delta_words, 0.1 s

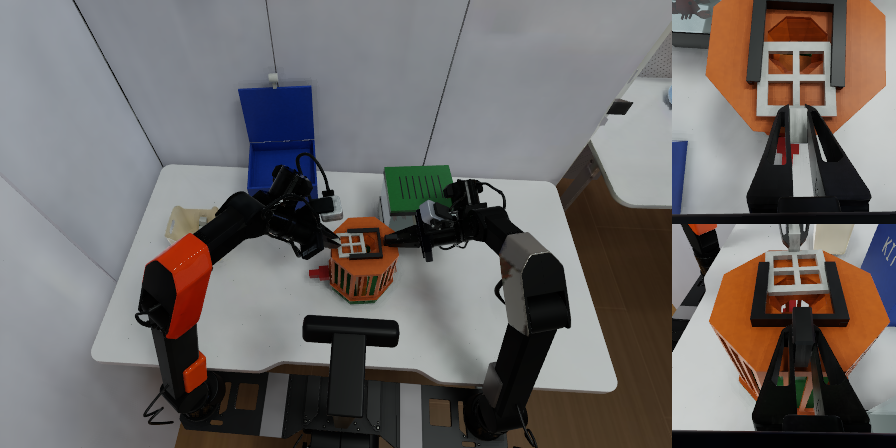R 122 748 448, -97 25 -5, -6 -2 100, 12. L 3 738 438, 70 70 10, 13 1 -99, 11. Camera 933, 0 84 55, 100 0 0

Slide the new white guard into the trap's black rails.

R left 8 down 4 near 5 tipnear 1 ccw 1 close 12 L right 15 down 1 near 4 cw 2 tipright 1 close 11
